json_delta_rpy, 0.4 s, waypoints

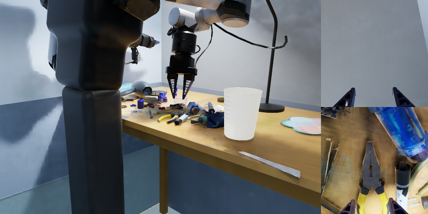R 235 -138 71, -16 -5 -99, 28 -96 1, 37. L 479 252 269, 97 18 -14, -13 95 28, 42. Camera -521 -820 277, 68 70 -24, 72 -70 0

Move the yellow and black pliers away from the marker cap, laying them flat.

{"right": {"position": {"x": -11.1, "y": -2.3, "z": -52.6}, "rotation": {"roll": 0.0, "pitch": 0.3, "yaw": 0.0}, "grip": 0.37}, "left": {"position": {"x": 0.0, "y": 0.0, "z": 0.1}, "grip": 0.41}}
